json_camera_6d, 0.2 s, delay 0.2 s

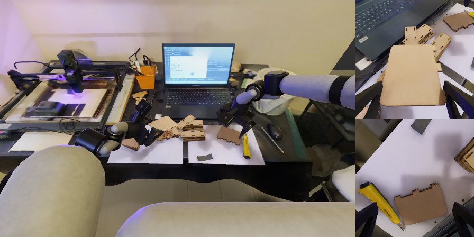R 209 42 690, -13 78 61, -69 -52 51, 89. L -85 33 665, 66 -5 75, 64 56 -52, 71. Base. Camera 624, 0 -70 -72
{"right": {"position": [0.209, 0.042, 0.690], "rotation": [-0.712, 0.357, -0.605, -0.689, -0.517, 0.507], "gripper": 0.089}, "left": {"position": [-0.085, 0.033, 0.665], "rotation": [0.397, -0.828, -0.397, 0.642, 0.559, -0.525], "gripper": 0.071}, "base": [0.000, 0.000, 0.000]}

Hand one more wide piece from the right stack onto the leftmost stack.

{"right": {"position": [0.242, 0.059, 0.697], "rotation": [-0.516, 0.535, -0.669, -0.855, -0.367, 0.366], "gripper": 0.090}, "left": {"position": [-0.128, 0.052, 0.680], "rotation": [0.283, -0.869, -0.406, 0.791, 0.451, -0.413], "gripper": 0.065}, "base": [0.000, 0.000, 0.000]}
